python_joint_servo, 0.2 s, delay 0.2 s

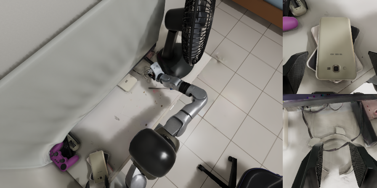R joints 15 -86 -6 -9 94 15 -14, 304 -345 58, 81 -14 -57, -16 -99 0, 33. L joints 60 42 72 -29 -47 25 -71, 113 288 107, 67 -42 -61, -53 -85 1, 82. Camera 86 -10 884, 18 -21 -96, -76 -65 0
right.servo_j([0.265, -1.504, -0.098, -0.154, 1.649, 0.262, -0.244])
right.gripper.move(0.033)
left.servo_j([1.047, 0.739, 1.260, -0.514, -0.827, 0.441, -1.238])
left.gripper.move(0.082)

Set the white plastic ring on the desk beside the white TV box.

right.servo_j([0.245, -1.493, -0.108, -0.158, 1.614, 0.339, -0.185])
right.gripper.move(0.032)
